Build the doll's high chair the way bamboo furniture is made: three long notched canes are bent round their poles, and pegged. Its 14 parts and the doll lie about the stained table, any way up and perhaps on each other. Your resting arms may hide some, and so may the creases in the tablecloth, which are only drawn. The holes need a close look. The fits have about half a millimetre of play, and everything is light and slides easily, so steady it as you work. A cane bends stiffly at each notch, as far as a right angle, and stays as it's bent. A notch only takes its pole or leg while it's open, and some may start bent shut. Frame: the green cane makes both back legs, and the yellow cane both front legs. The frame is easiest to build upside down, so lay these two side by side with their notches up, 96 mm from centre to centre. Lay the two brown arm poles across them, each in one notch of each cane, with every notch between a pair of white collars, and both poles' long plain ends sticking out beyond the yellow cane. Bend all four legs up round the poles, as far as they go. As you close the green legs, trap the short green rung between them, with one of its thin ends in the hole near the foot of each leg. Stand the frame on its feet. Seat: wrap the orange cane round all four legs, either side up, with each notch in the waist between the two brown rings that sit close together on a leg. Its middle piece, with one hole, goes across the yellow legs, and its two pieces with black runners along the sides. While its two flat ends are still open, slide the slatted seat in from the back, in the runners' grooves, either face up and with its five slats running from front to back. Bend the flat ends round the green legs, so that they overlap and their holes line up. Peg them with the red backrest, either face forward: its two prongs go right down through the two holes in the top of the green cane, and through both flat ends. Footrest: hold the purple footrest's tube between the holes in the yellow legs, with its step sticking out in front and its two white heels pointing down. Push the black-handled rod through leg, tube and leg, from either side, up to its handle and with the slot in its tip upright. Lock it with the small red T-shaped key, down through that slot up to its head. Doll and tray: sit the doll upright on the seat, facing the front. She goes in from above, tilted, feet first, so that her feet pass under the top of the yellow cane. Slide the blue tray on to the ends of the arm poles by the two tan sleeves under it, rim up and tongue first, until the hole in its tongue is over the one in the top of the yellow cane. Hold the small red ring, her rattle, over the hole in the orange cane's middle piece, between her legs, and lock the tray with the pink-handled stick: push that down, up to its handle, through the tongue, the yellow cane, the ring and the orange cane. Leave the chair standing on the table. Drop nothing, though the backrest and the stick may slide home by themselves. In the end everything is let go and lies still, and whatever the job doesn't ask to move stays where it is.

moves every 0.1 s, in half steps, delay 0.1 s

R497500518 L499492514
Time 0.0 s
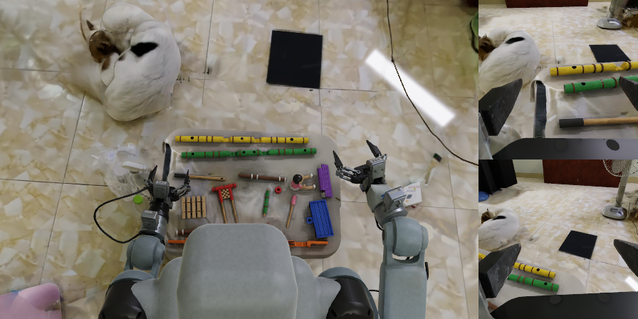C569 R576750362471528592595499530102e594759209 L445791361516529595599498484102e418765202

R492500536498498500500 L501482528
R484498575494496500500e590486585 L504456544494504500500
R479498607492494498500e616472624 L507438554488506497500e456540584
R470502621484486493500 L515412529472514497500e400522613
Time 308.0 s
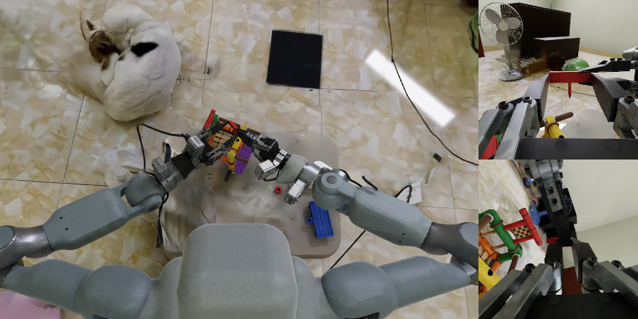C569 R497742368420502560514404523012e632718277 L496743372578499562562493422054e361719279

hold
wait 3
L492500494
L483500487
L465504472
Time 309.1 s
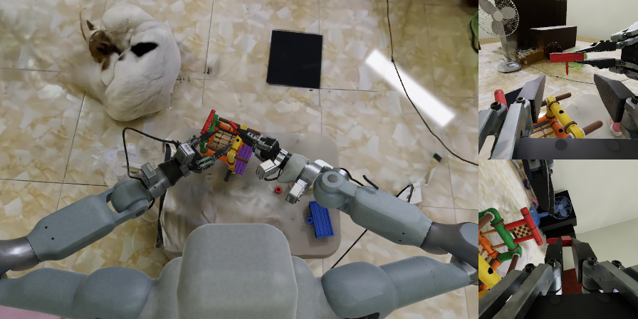C569 R498744369418501557513403521012e631718278 L489748367581516556557499418055e359712274

R577542562514472493490 L510522545493520562500
R604542585518476491490 L516518549495522562500
R604542585516474493490 L513520553495520562500
R573540566512482495490 L513520551493520562500e559484635
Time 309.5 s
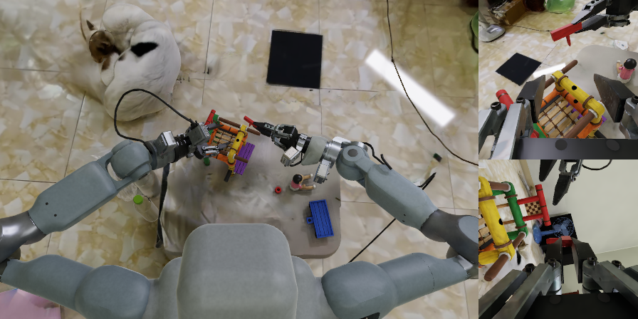C569 R514752380406499535505401512012e629720283 L490755374571557541539517409055e365708290

R544538550508492494490 L514522549493520560500
R513550527506488496490 L510522547493516554500
R503562526506486498490 L494530544493514556500e601292595
R485598523506486496490 L490526546495512552500e619324572
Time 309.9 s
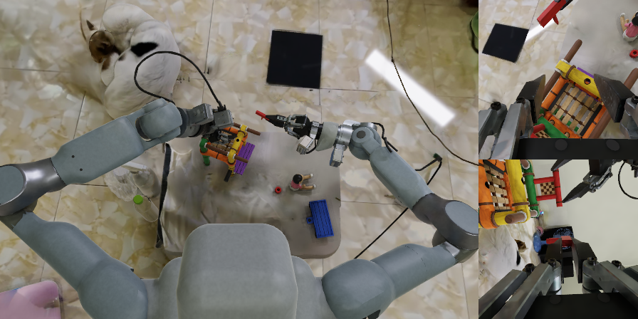C569 R518761387404498527503400506012e623724294 L495760381549583527517522404055e381688314

R473624521506484492490 L490526544495512550500
R461628512504486494490e426546578 L492518534496508536500
R458624508502490494490 L495510526499504522500e575438520
R468588504502494496490 L491508516499500512500e546452502
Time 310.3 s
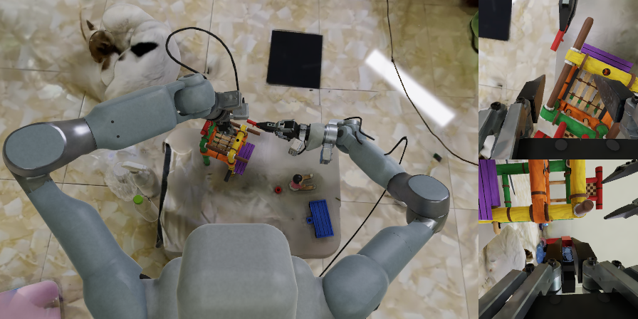C569 R511784390401501516499400501012e611729309 L495764387528593522504521402055e400666323

R478564499 L494502508
R492528502 L492502504
R494514496e489496513 Le504490496
R498504498e493492512 Le506490496
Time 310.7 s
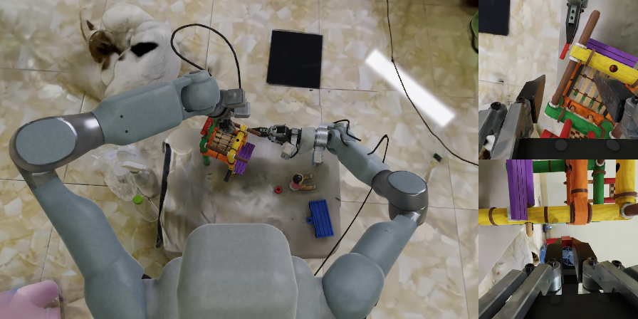C569 R508792390401501516499400501012e605734313 L494764387526594522504522402055e405661324

R498502498
hold
R496500496
R496500496
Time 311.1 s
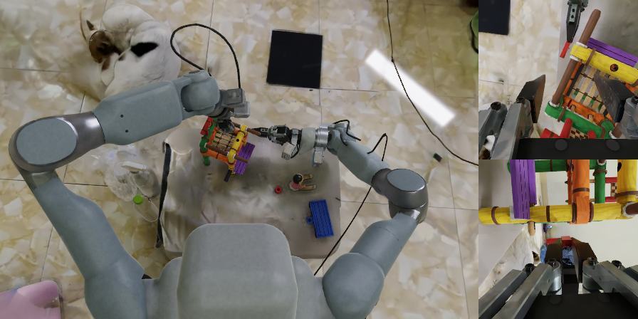C569 R508792390401502516498400501012e605733314 L494764387526594522504522402055e405660323

R496500496
R496500498
R496500498
R496500498
R496500498
R496500498
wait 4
R500502498
R498502496
R498502496
R500502496e493484516
R500504496e491480518
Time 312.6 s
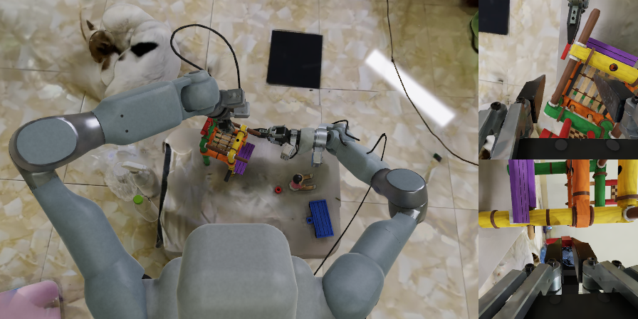C569 R508792390401501516499400501012e604732315 L494764387526594522504522402055e405660323

R498504494
R498502496
hold
R500500498e491488514
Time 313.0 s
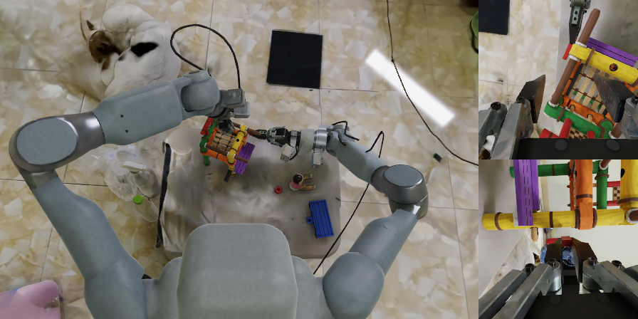C569 R507793389401502515498400501012e604730317 L494764387526594522504522402055e405660323

R498500498e491484516
R498502494
R498500496
R500500498
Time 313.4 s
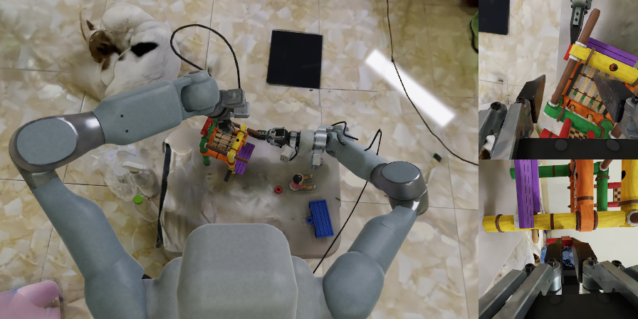C569 R507793388401502515498400501012e603728318 L494764387526594522504522402055e405660323

R502500498
R502502498500498500490e491488512
R500502498e489486513
R500502500
